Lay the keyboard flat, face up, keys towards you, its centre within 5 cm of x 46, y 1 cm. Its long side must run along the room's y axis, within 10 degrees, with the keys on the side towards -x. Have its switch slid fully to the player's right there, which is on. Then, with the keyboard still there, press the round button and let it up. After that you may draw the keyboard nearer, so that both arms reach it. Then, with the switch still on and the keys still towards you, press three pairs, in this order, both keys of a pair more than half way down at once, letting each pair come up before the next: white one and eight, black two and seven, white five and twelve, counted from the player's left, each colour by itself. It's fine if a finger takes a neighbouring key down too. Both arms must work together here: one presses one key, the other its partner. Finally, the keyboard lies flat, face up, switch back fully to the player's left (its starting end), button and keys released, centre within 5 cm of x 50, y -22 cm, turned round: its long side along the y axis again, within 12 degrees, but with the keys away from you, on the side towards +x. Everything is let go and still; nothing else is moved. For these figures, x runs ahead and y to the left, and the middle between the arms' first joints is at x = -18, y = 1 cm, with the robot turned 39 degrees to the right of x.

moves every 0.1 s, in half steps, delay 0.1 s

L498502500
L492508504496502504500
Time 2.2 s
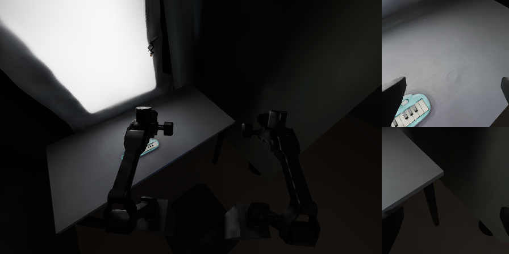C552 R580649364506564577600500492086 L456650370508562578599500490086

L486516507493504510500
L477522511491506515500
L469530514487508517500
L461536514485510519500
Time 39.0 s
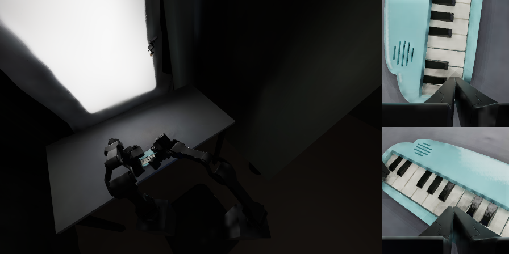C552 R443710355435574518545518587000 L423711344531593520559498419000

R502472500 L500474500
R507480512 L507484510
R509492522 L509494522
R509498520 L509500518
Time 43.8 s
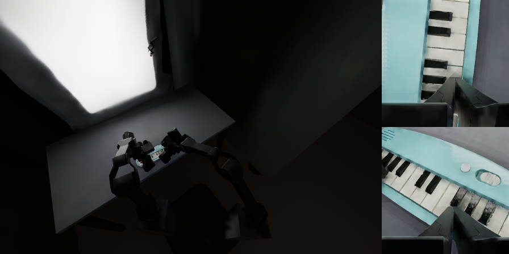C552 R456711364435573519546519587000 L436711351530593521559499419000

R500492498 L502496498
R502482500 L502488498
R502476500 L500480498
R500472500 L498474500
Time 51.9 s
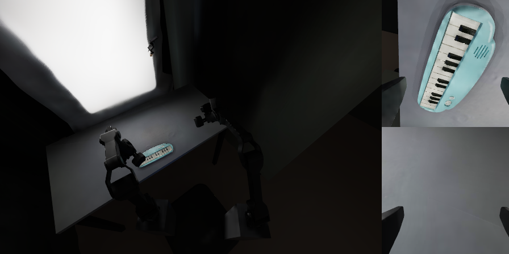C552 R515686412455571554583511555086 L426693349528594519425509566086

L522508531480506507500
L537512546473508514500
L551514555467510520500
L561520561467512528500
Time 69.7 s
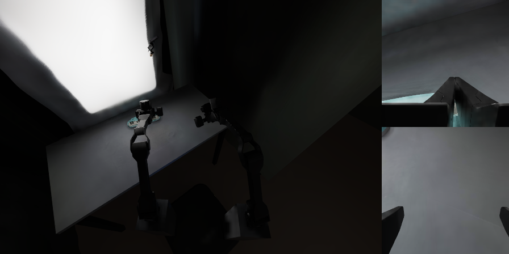C552 R515686412455571554583511555086 L421705450488553584599500514000

L497508526
L497512524
L495516520
L499520518
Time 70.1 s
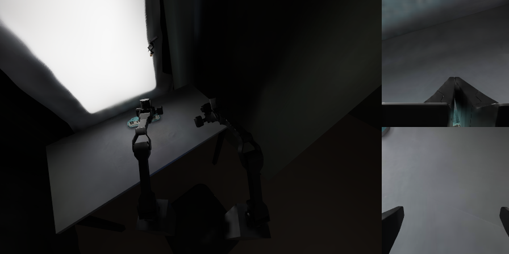C552 R515686412455571554583511555086 L421707455488553584599500514000

L499522510
L500518504
L502518500
L500516500
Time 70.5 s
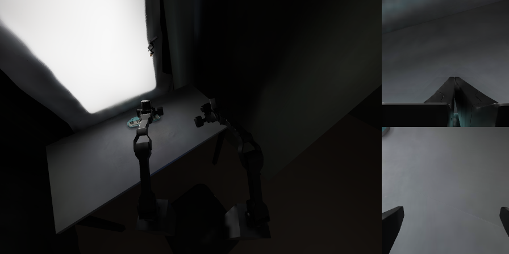C552 R515686412455571554583511555086 L420711457488553584599500514000

L506510494
L509506485496500498500
L513508477492500498500
L515508475492500498500
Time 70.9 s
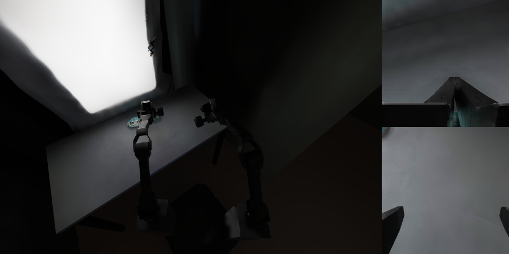C552 R515686412455571554583511555086 L421711455488553584599500514000

L515508475492500498500
L513512473492500498500
L511510473492500498500
L513510473490500499500
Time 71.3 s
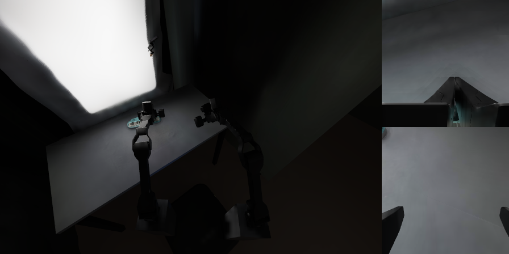C552 R515686412455571554583511555086 L424711450489556582599500514000

L510510471490500499500
L512512471492500498500
L510512471492500498500
L510510471490500499500
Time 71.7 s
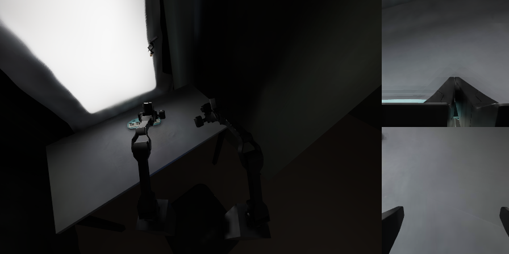C552 R515686412455571554583511555086 L426711445489560579599500514000

L508510471490498499500
L506510470490498499500
L506512470490500499500
L506512470490500499500
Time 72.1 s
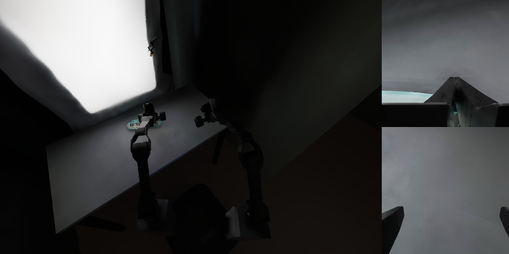C552 R515686412455571554583511555086 L427711440489564576599500515000

L506514470490500499500
L506514470490500499500
L504512468490500499500
L502514468490500499500
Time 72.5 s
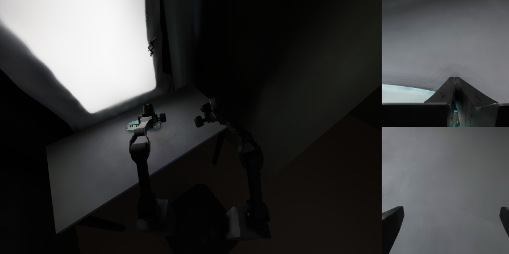C552 R515686412455571554583511555086 L428710434490568573599500515000

L500514468492500498500
L500514468492500498500
L500516468492500498500
L500514468494500498500
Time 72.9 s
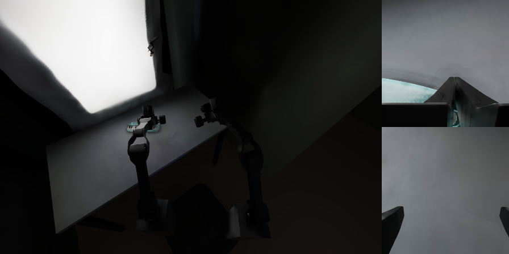C552 R515686412455571554583511555086 L428710429490570571599499515000

L500514468
L496514466494500500500
L496516468
L494514468
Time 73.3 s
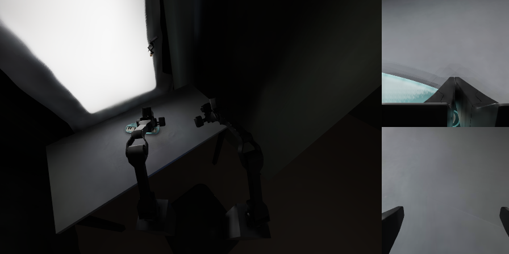C552 R515686412455571554583511555086 L428710423491571570599499514000

L496514468
L494514468
L492516466
L490516466
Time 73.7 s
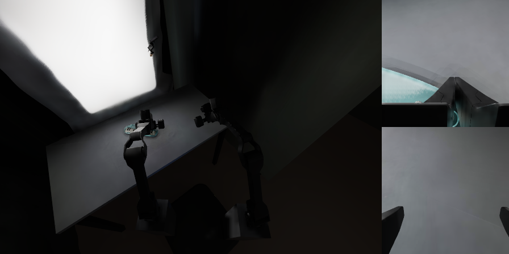C552 R515686412455571554583511555086 L427710418491571570599499514000

L490516466
L490514468
L490514468
L490514468
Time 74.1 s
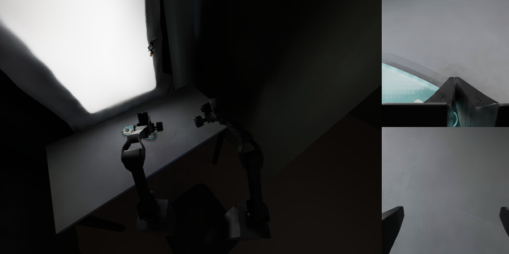C552 R515686412455571554583511555086 L425710413491571570599499514000

L493516478
L499502488
L502488494
L502492496
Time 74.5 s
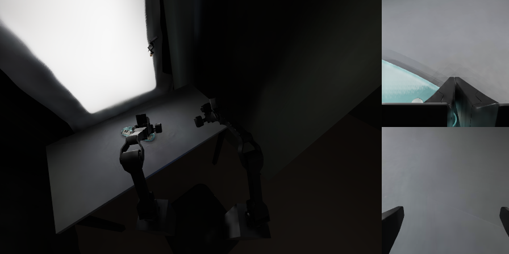C552 R515686412455571554583511555086 L425710410491572569599499514000

L502488500
L502476502
L502482500
L500480500500500500540
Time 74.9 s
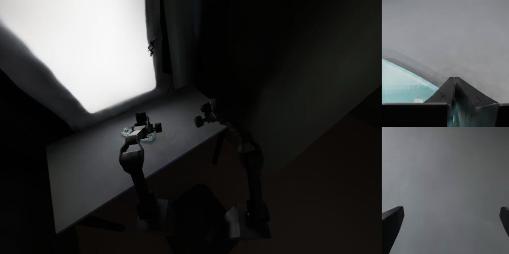C552 R515686412455571554583511555086 L425708409491574567599499514000

L500474500500500500540
L500480502500500500540
L500480500500500500540
L500474500500498500539
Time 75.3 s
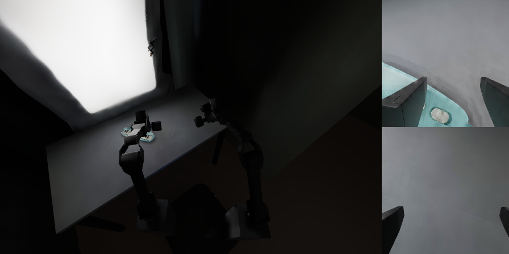C552 R515686412455571554583511555086 L425704409491574567599499514053

L500480500500498500528
L500490500502500500507
hold
hold
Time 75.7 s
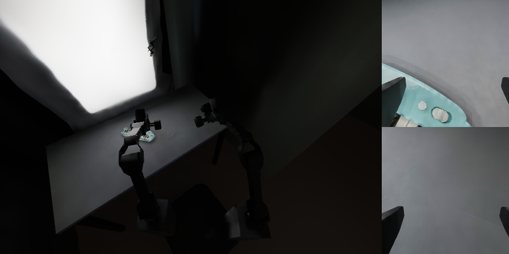C552 R515686412455571554583511555086 L425701409491574567599499515086

hold
hold
L504502496496486496500
L503504490494472494500
L505506484491464490500
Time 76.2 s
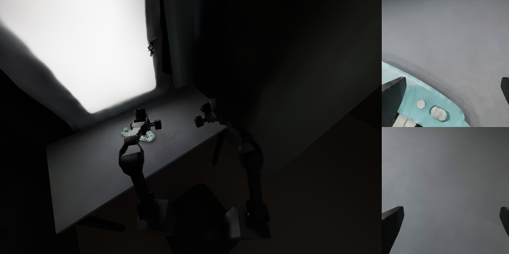C552 R515686412455571554583511555086 L426702408487575564597497523086

L503506482491464490500
L503504484491466490500
L503506484491466490500
L505506484491466490500
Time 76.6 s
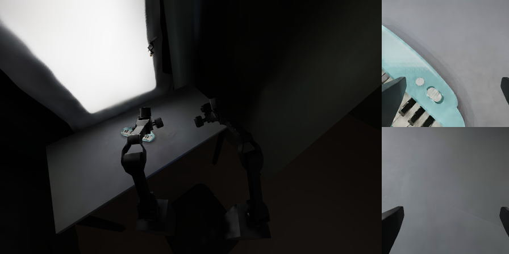C552 R515686412455571554583511555086 L426702406477579556590495543086

L505506484491464490500
L505504486493464490500
L503504484493464490500
L503504482491466490500
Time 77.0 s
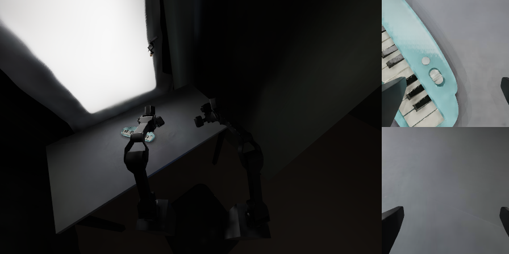C552 R515686412455571554583511555086 L427703402469584545576494564086

L505504484491468490500
L502502492496478494500
L502504492496480494500
L503504490494478494500
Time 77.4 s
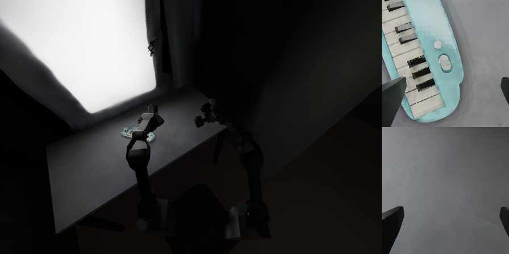C552 R515686412455571554583511555086 L428704400466587534562494578086

L503502488494478494500
L501504490496480494500
L504504492496482494500
L504502492496480494500
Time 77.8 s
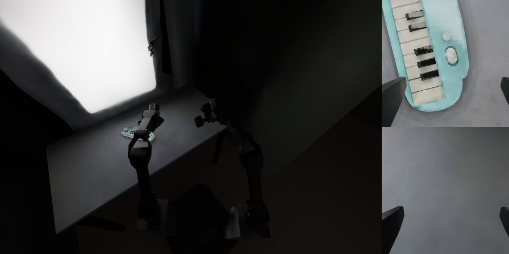C552 R515686412455571554583511555086 L429704398464590526550495586086

L502500492496484496500
L502500492496484496500
L504502492496482496500
L502502492496480494500
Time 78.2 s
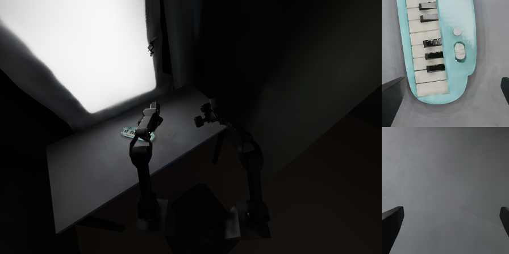C552 R515686412455571554583511555086 L430704396464591518539497592086

L502504492496484496500
L502502492496484496500
L504502492496482496500
L502504492496480494500
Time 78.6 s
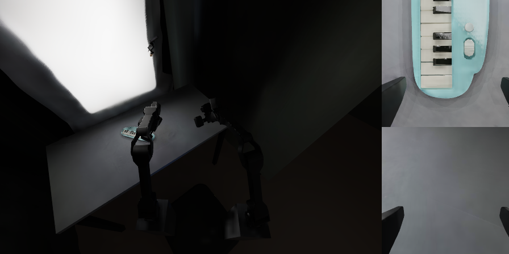C552 R515686412455571554583511555086 L430705394464593511527499596086

L504504494498484494500
L502502496498492498500
L500500498
hold
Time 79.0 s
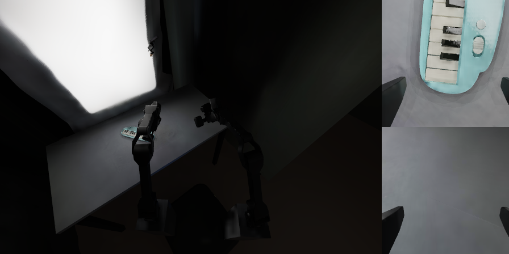C552 R515686412455571554583511555086 L431705393466594506518500598086

hold
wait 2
L498510500
L498518502
L500516502
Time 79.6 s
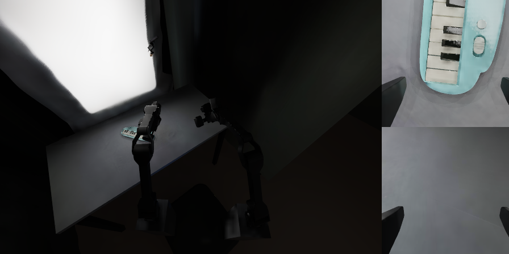C552 R515686412455571554583511555086 L431706393465594506518501598086

L498514502
L498514502
L496514502
L498514502
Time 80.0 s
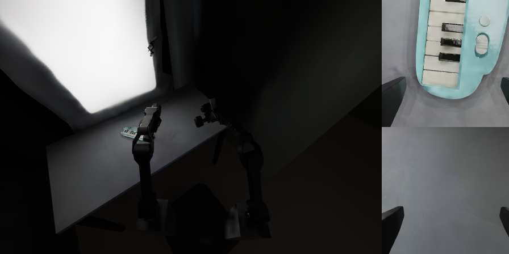C552 R515686412455571554583511555086 L430709394465594506518501598086

L496514502
L498514502
L498510500
L496510500
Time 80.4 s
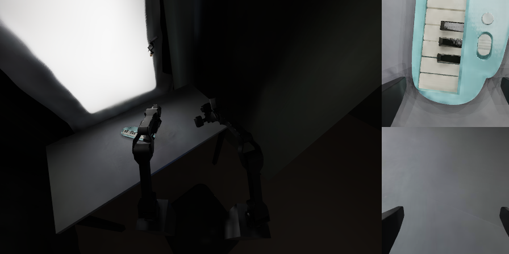C552 R515686412455571554583511555086 L430712394465594506518501598086

L496508502
L494506504
L494508504
L496508504
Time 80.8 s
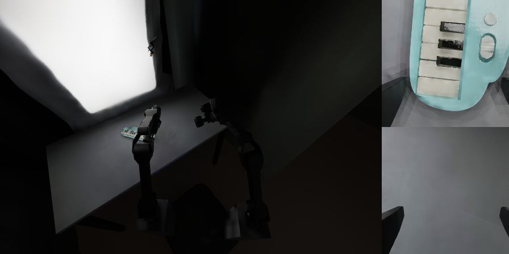C552 R515686412455571554583511555086 L429714394465594506518501598086

L496504502
L494502502
L494502502
L492502504
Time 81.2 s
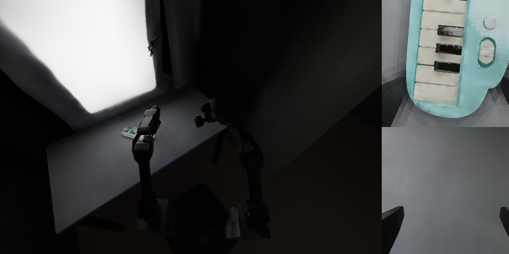C552 R515686412455571554583511555086 L428715395465594506518501598086

L492502504
L492504504
L494500504
L498500502502498500460
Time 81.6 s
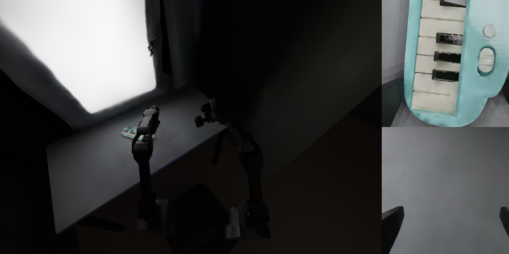C552 R515686412455571554583511555086 L427715395465594506518501598086

L498500500502498500460
L500500500500500500460
L500500500500500500460
L500500502500500498460
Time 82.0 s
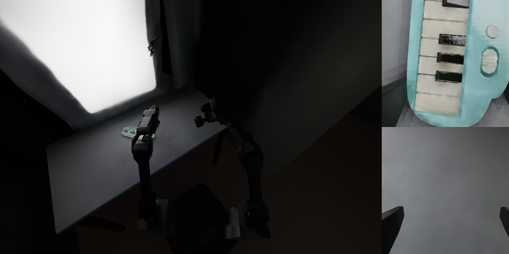C552 R515686412455571554583511555086 L426715395465594506518501598079

hold
hold
hold
hold
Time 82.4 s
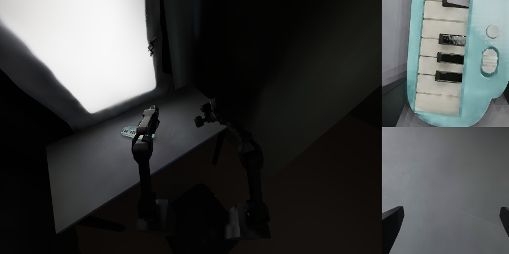C552 R515686412455571554583511555086 L426715396466594506518500598079

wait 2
L502500502500504500490
L502498504500510502490
L504498506500514502490
L503498510500516502490
L505498512500522502490
L505496516502526502490
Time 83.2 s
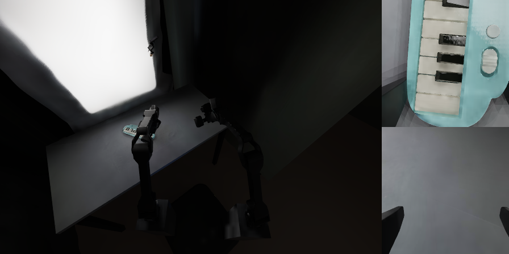C552 R515686412455571554583511555086 L427715397466594509528501596079

L505496516502528502490
L507496516500528502490
L507494518500528502490
L507494516502528502490
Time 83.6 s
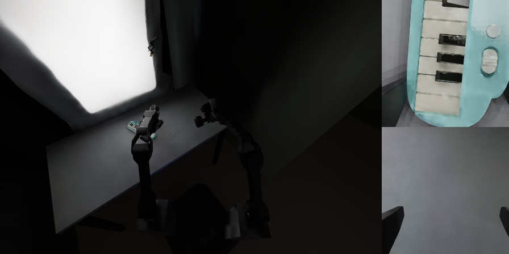C552 R515686412455571554583511555086 L428715400469594515545501589079

L505494512502518502490
L503498510500516502490
L503494512502516502490
L505498510502518502490
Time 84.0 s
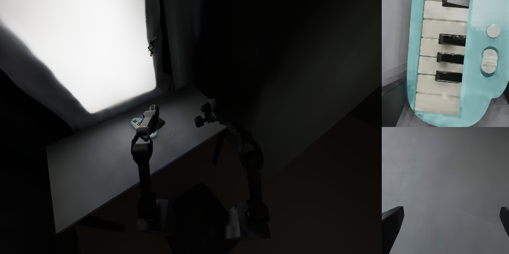C552 R515686412455571554583511555086 L429715402471594520557500582079

L505496510502518502490
L503496510500516502490
L503496510500516500490
L503496510502512500490
